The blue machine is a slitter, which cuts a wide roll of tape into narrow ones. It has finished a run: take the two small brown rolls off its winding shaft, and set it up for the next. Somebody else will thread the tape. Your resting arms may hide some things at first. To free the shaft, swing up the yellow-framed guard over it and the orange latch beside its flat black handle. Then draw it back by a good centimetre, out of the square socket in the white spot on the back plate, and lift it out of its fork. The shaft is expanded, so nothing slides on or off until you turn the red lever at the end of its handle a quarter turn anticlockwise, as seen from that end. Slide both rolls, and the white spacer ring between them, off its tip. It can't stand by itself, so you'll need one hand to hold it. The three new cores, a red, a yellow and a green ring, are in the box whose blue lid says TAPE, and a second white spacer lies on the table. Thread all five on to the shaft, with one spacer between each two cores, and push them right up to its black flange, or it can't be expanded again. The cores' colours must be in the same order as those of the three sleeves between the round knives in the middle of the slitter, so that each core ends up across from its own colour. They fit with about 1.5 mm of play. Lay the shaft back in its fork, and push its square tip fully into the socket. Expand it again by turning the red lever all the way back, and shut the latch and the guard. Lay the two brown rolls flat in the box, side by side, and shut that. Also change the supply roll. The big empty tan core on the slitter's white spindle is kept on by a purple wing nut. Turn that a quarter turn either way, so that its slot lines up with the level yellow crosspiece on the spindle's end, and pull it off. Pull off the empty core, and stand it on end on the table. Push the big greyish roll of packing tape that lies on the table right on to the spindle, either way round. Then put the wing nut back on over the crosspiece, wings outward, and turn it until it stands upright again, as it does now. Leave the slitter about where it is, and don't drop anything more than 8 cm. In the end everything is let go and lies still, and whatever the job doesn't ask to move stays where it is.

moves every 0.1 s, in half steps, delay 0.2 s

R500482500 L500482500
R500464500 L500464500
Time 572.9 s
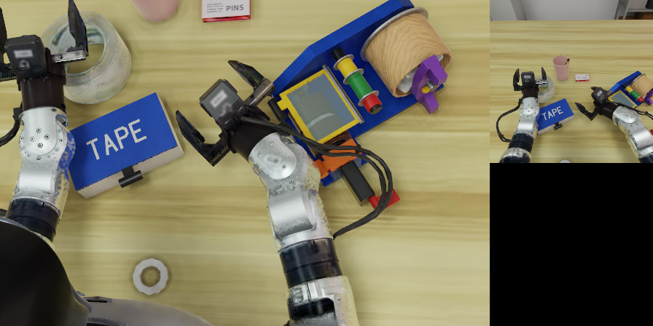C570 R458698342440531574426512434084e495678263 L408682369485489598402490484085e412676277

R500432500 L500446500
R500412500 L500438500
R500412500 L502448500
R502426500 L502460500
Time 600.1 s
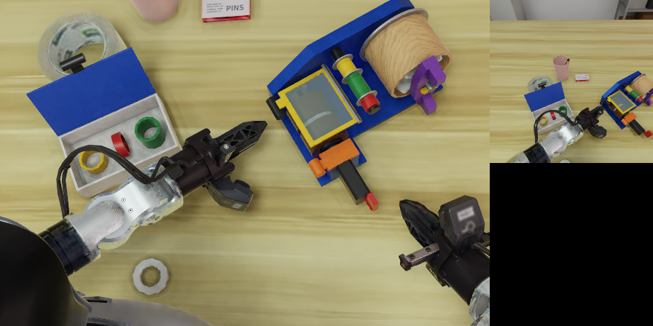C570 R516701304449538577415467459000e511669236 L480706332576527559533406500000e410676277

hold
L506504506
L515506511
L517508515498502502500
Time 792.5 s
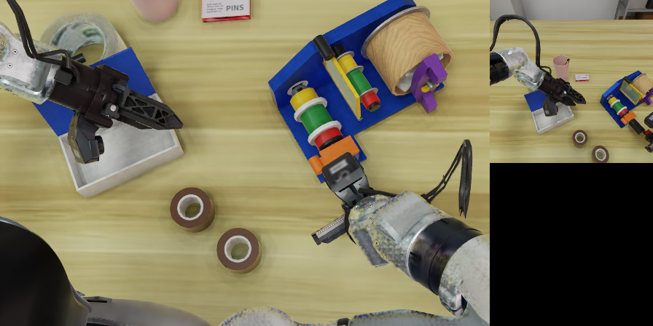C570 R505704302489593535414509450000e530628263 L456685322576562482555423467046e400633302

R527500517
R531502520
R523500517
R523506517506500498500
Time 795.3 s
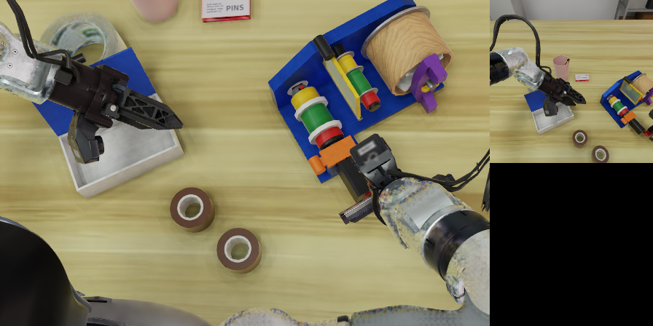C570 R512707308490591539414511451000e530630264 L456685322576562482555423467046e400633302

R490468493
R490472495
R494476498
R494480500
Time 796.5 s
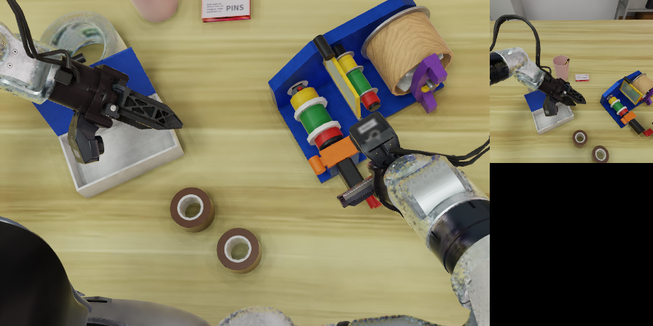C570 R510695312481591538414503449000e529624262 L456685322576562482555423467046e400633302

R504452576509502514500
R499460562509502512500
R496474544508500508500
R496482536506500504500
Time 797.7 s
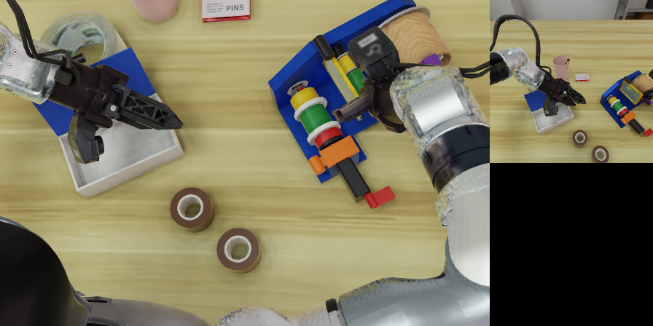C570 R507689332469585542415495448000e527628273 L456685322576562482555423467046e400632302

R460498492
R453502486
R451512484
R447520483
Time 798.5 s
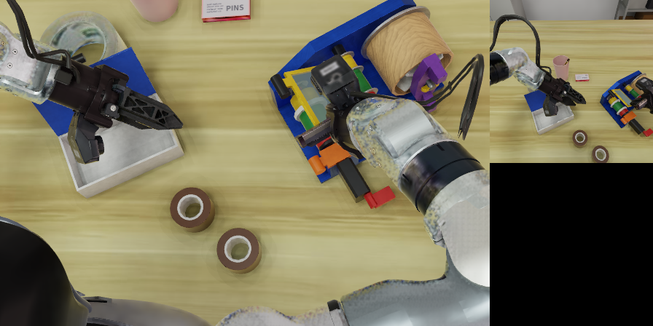C570 R497694327471585544414496450000e527631273 L456685322576562482555423467046e400632302

R486516501
R488518501
R492514504
R496514504
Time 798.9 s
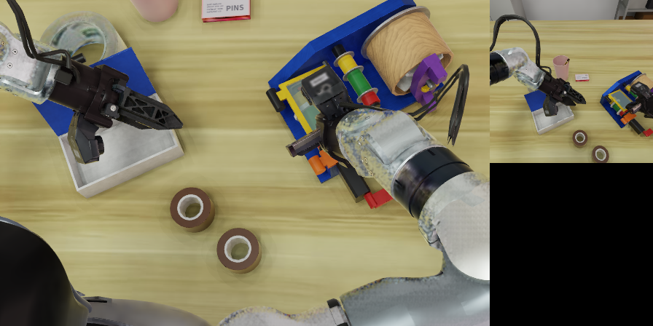C570 R494698326470585543414495449000e527633274 L456685322576562482555423467046e400632302

R498514506
R500516506
R500518502
R504518496
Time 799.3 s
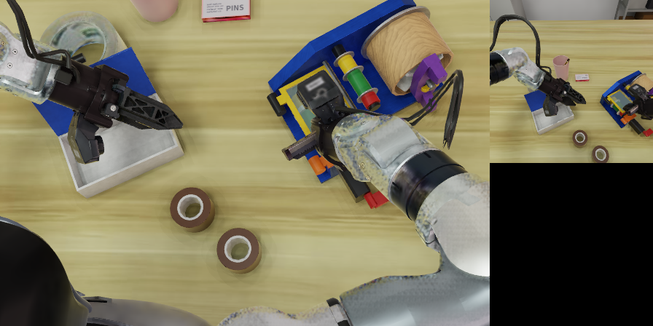C570 R492700327468584544414494449000e526634275 L456685322576562482555423467046e400632302

R504518492494500496500
R503516490494500496500
R505518490494500496500
R505516490494500496500
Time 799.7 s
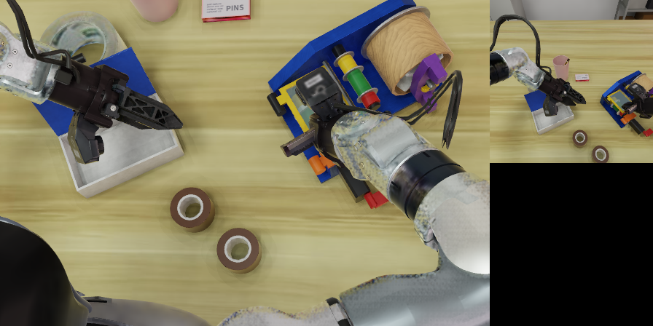C570 R492700328467582546414495448000e526635275 L456685322576562482555423467046e400632302

R505516490494500496500
R505518490494500496500
R505516490494500496500
R505516490494500496500
R505516490494500496500
R505518490494500496500
R505518490494500496500
R505516490494500496500
R505506486494500494500 L498510492508506506524
R503496482494500494500 L497522484517512513524
R503486478494500494500 L497532476525518517513
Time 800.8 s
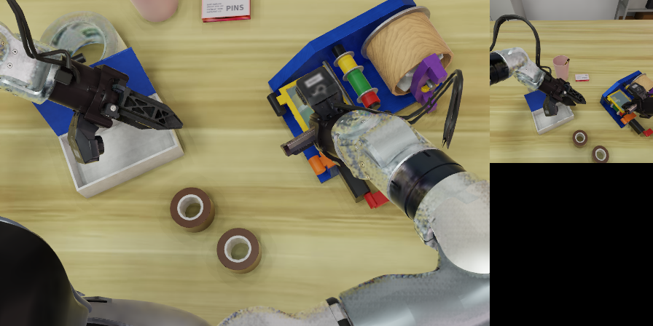C570 R492700328467582546415494448000e526635275 L456685322576563482555424466052e400632302

R499476482 L497536474529520519500
R494470492 L497536472533522518500
R492468500 L496538470531522520500
R494472502 L494540468531520520500
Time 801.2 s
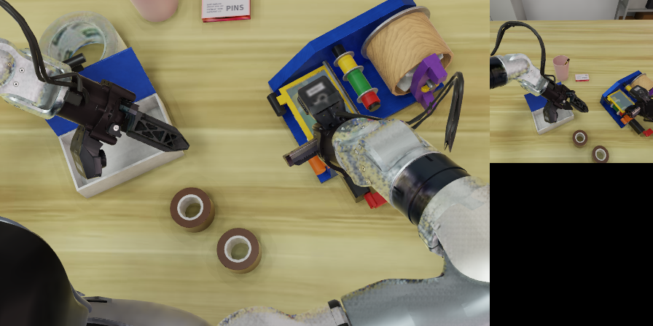C570 R493698324470586542414495449000e527633273 L455691319568572485558435450069e397632301

R496474502 L494540468531520520500
R502482504506500504500 L492540468531520518500
R510488505508502504500 L494538468531520518500
R520494505510502505500 L492538466533518518500
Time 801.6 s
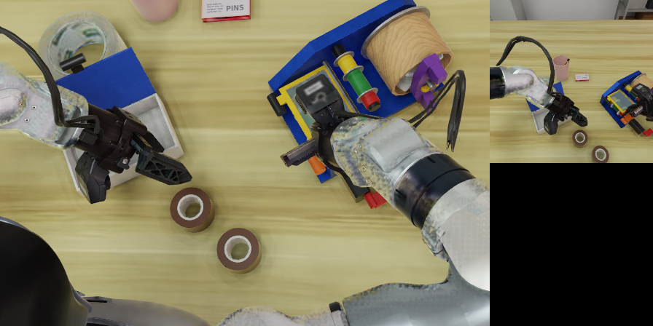C570 R493695323470586542414495449000e528631271 L453697314556582492557454432069e395632300

R528498505512500507500 L492538466533520518500
R550502503516500509500 L494536464531520516500
R568506506521502511500 L494534466531520516500
R555500509518502507500 L497524472521514511500
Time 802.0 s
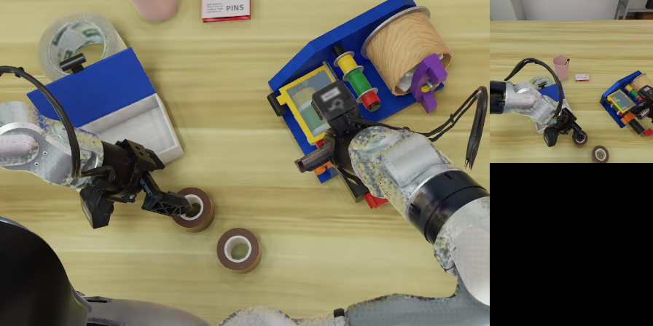C570 R497695321467583545414493450000e529630268 L452704309546589503553475419069e395634300

R555500519522500509500 L497514484510508505500e498518496
R563502525524502509500 L498506492e496514496
R582508528528504509500 L502502494
R576502538530504508500
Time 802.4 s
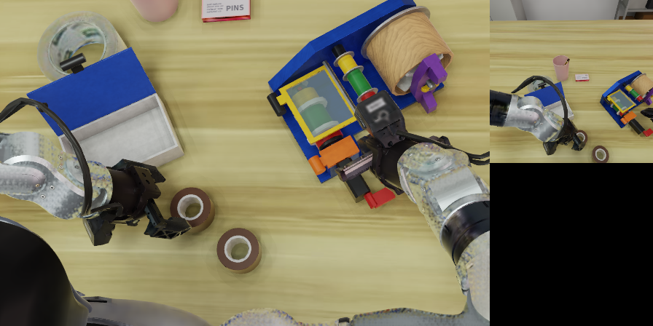C570 R507697321462576553413491451000e530631264 L451708306541591510548488413069e395637300

R572500542530504506500 L500502494
R564496539528504503500 L500502494
R554492531522506501500
R544488532520506499500
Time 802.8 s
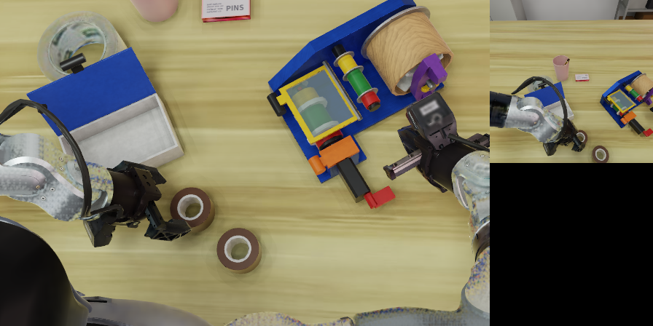C570 R518700326458565564413492451000e530637265 L451708305541591510547488413069e395638300

R538488530516506499500
R533488526514506499500
R529490523512506499500
R525492519512506499500
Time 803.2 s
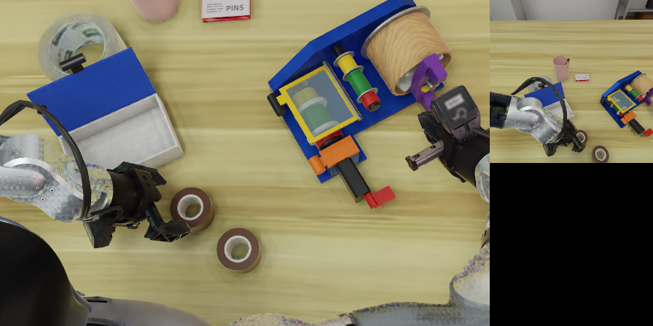C570 R524700331459558570412496452000e528643267 L451708305541591510547488412069e395638300

R525492519510506499500
R525490517510506497500
R525490519510504497500
R519490515508504498500
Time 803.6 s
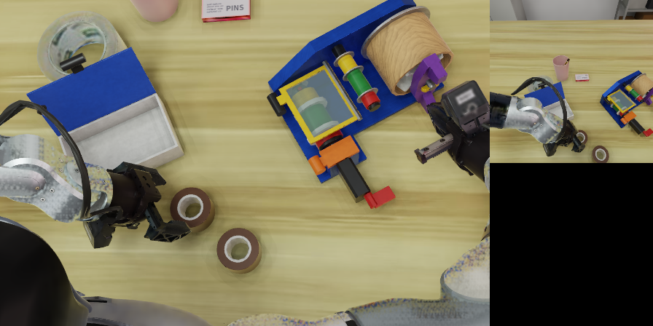C570 R526700333460554574412497453000e527646268 L451708305541591510547488412069e395638300

R516492509506504498500
R512488505
R512490505
R510492503
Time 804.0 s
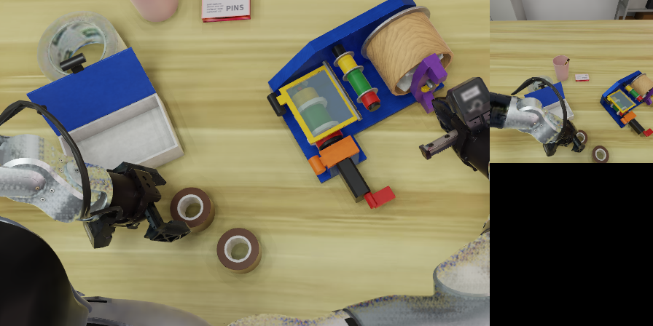C570 R527700335460552575411499454000e526648269 L451708305541591510547488412069e395638300

R510492503
R506494504
R506496504
R504496502
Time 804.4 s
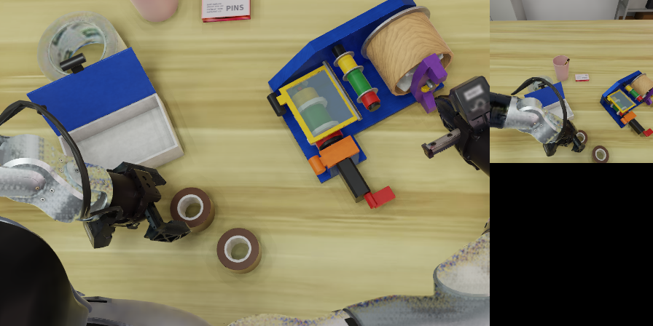C570 R528700335461552576411499454000e526648269 L451708305541591510547488412069e395638300

hold
hold
hold
hold
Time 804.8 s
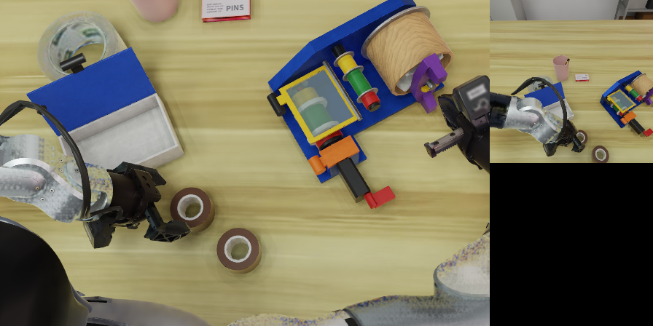C570 R529699335461552576411500455000e526648269 L451708305541591510547488412069e395638300

hold
L504510502
L508520504
L510526505
L510524505
L508520504
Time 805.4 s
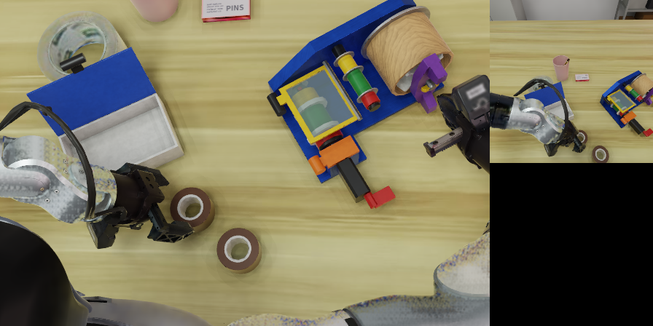C570 R529699335461551576411500455000e526648269 L452710306541591510547488413069e396640300

L504514504
L504512502
L504514502
L506518500
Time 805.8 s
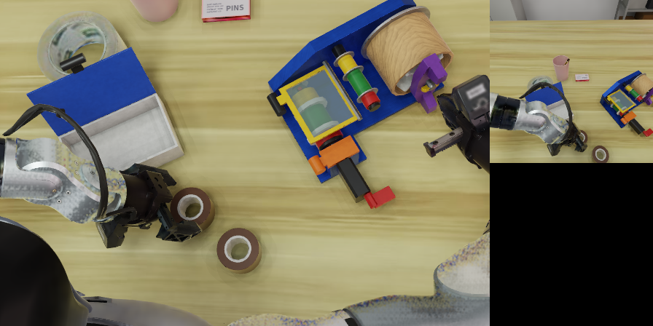C570 R529699335461551576411500455000e526648269 L453713307541591511547489413069e398642300

L506518502
L504512500
L502506500
hold
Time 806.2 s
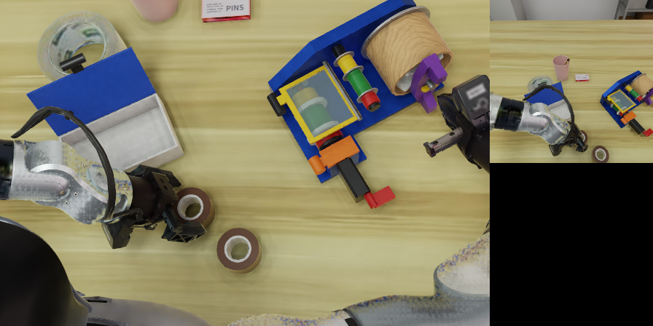C570 R529699335461551576411500455000e526648269 L454715307541591510547489413069e399643301

hold
L500502498500500500495
L500502498500500500495
L500502498500500500490
L500500498500500500490
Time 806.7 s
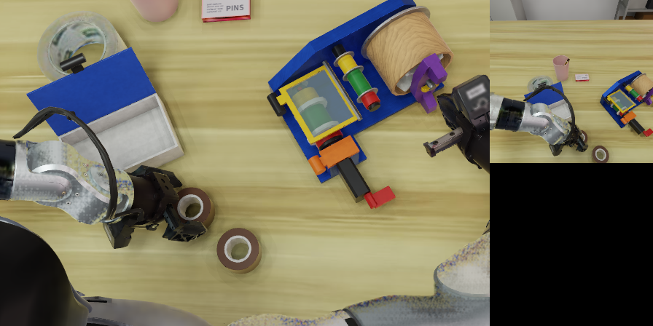C570 R529699335461551576411500455000e526648269 L454715307541591510547489413067e399644301

L500500498500500500490
L500500500500500500490
L500500500500500500490
L500500500500500500490
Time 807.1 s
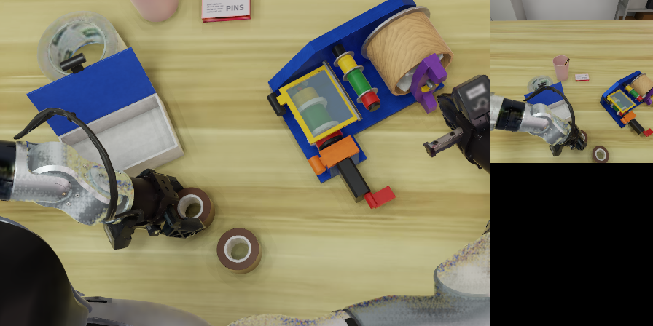C570 R529699335461551576411500455000e526648269 L454716306541590510547488413053e399644301

L500500500500500500495
L500500500500500500495
L500500500500500500495
L500500500500500500505
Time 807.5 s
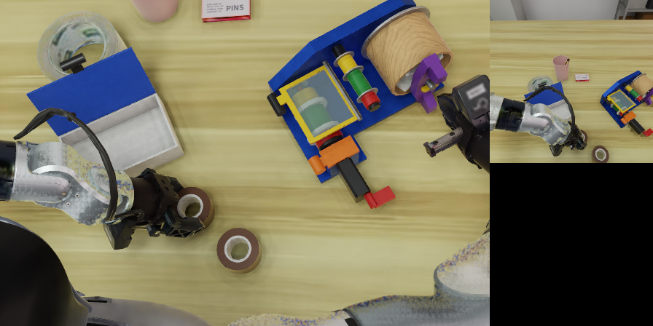C570 R529699335461551576411500455000e526648269 L454716306541590510547488413053e399644301

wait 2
L496492500
L492484498
L490476497
L492474496
L496474500498496498500
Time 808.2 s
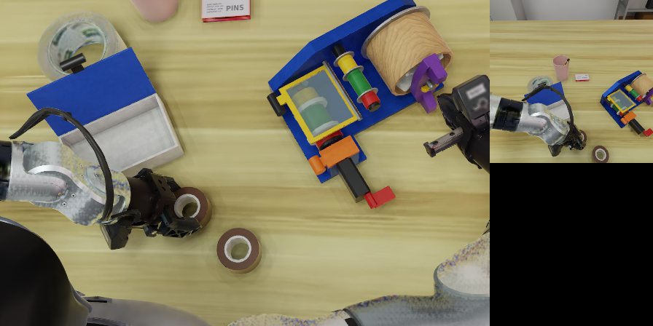C570 R529699335461551576411500455000e526648269 L453714306541591510547489412053e398643300

L496474506500492498500
L495472514500486498500
L495472518500482498500
L493468524500474498500
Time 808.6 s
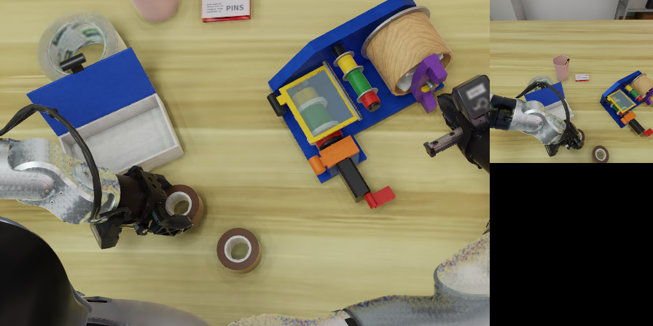C570 R529699335461551576411500455000e526648269 L451711306541591511549489414053e396640300

L490464531500468498500
L486458539500460496500
L484456543500456496500
L482460545500454496500
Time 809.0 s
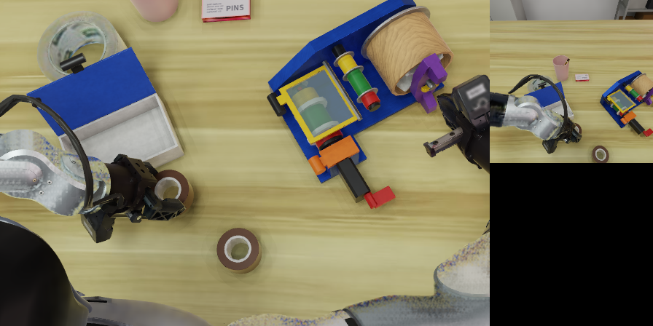C570 R529699335461551576411500455000e526648269 L448707311538591518562489423053e394638299

L482464547500454496500
L479474551500452496500
L475480557502450496500
L477488555502452496500
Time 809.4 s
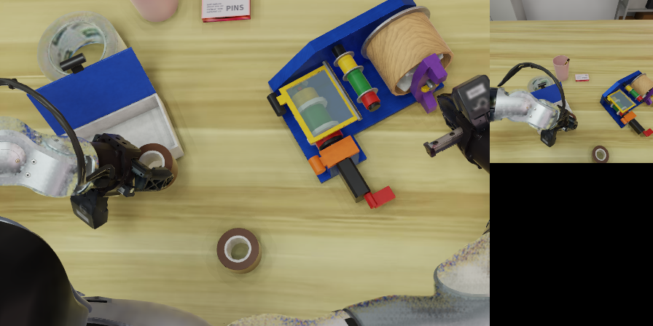C570 R529699335461551576411500455000e526648269 L444701318532591527581489442053e391635298

L478494547500458496500
L482498539500466496500
L493496524500480496500
L495498518500484498500
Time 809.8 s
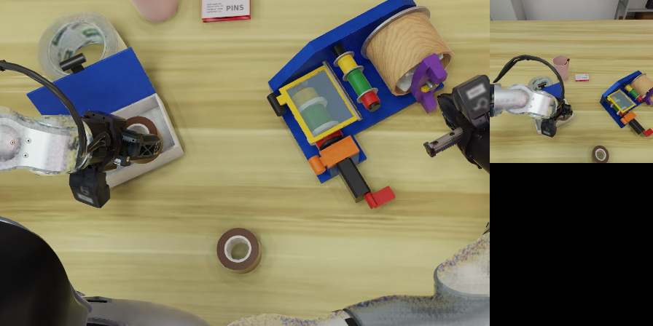C570 R529699335461551576411500455000e526648269 L439701327523591535594489466053e391635297

L497500518500484498500
L495502518500482498500
L495502520502482498500
L495500518502484498500
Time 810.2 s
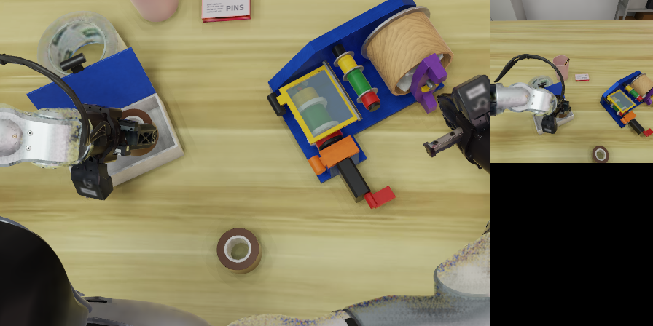C570 R529699335461551576411500455000e526648269 L438702329520591537596489473053e391636298

L497500518502484496500
L497498516500486496500
L501496512500492496500
L502494508
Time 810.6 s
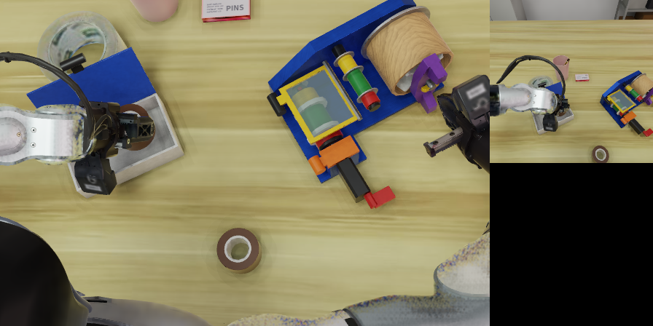C570 R529699335461551576411500455000e526648269 L436703331517591538598490482053e392637298

L504494506
L504494506
L504494506
L504494504
L504494502
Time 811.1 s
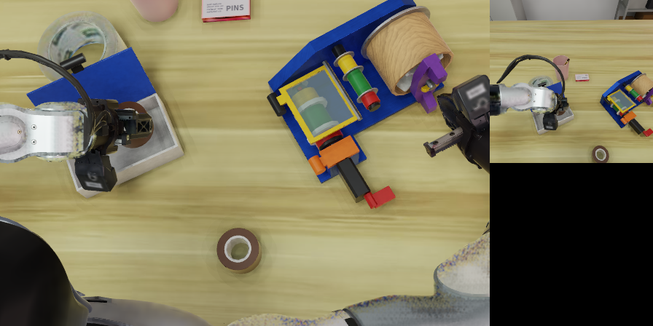C570 R529699335461551576411500455000e526648269 L436703333516591539598489484053e392638298

L502496502
hold
hold
hold
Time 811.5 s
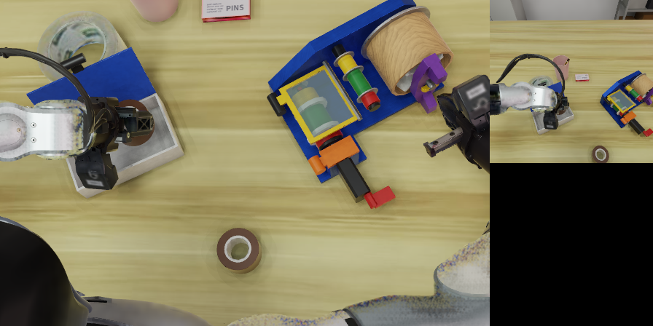C570 R529699335461551576411500455000e526648269 L436703333517591539598488485053e392638298

hold
L500514502
L500528502
L498538504
L494536504
L494532504
L496522502
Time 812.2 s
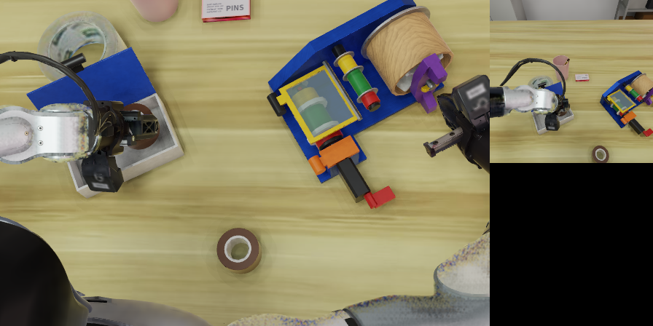C570 R529699335461551576411500455000e526648269 L437707333518591538598487485053e393640298

L496520500
L496520500
L496522500
L496522500
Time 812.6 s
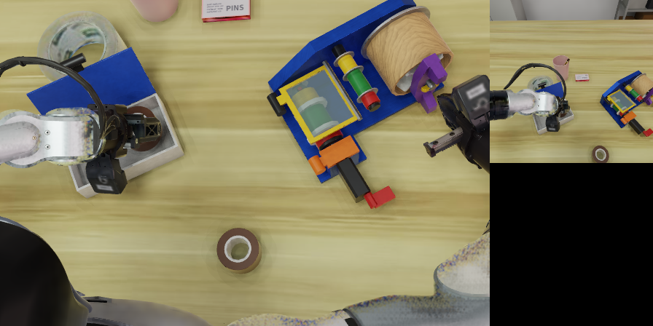C570 R529699335461551576411500455000e526648269 L437710333518591539598487485053e394642298

L496522498
L496516498
L498510500
L498506500
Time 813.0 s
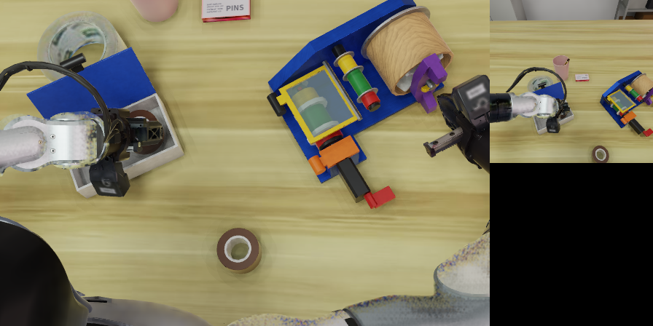C570 R529699335461551576411500455000e526648269 L437713333518591539598487485053e394644298

L498506498
L498506498
L498504498
L498504498
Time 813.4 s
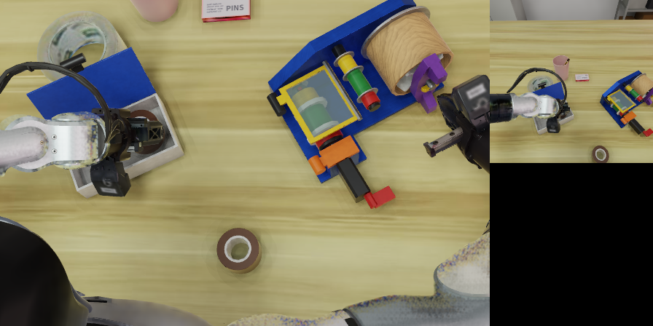C570 R529699335461551576411500455000e526648269 L437713333517590539598487485053e395644298

hold
hold
hold
hold
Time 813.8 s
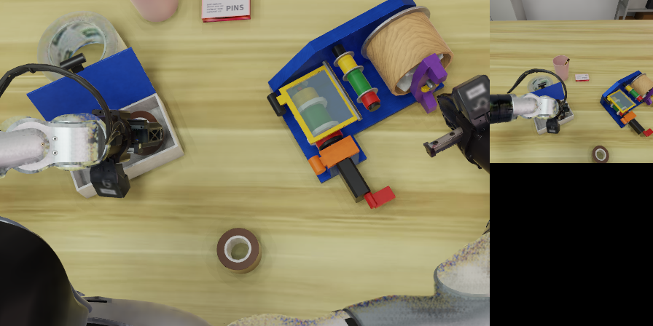C570 R529699335461551576411500455000e526648269 L436714333517591539598488485053e395644298

L500500498500498502514
hold
hold
L500500500500500500492
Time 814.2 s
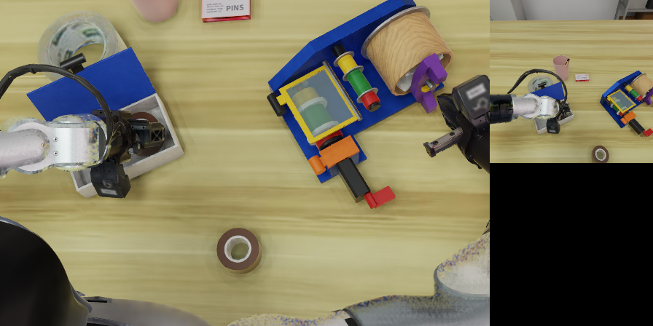C570 R529699335461551576411500455000e526648269 L437714333516590539598489485065e395644298

L500500500500500500495
L500500500500500500495
hold
hold
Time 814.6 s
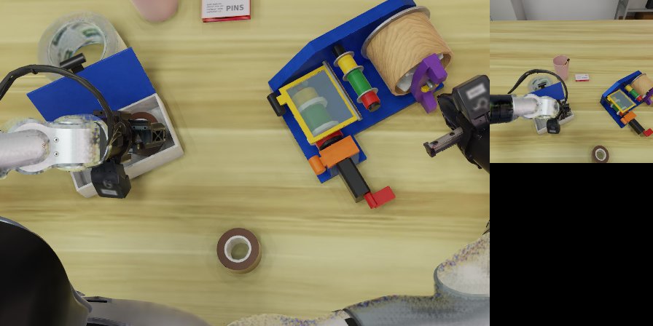C570 R529699335461551576411500455000e526648269 L437714333516590539598489485060e395644298

hold
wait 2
L500490500
L500482500
L500472500
